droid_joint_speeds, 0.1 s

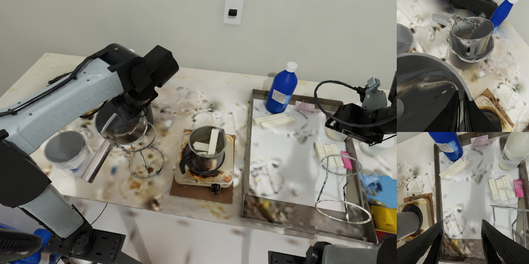R joints -13 79 78 -60 -17 1, 331 -355 274, 52 16 -84, -14 -95 -27, 52. L joints -30 96 97 -79 -37 -86, 335 218 285, 46 43 -78, 80 -58 16, 9. Camera -77 -24 741, 59 7 -80, 12 -99 0

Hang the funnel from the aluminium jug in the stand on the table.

[-0.57, 0.01, -0.08, -0.04, -0.32, -0.40, 0.47, 0.08, 0.25, 0.01, 0.07, 0.10, -0.01, 1.00]
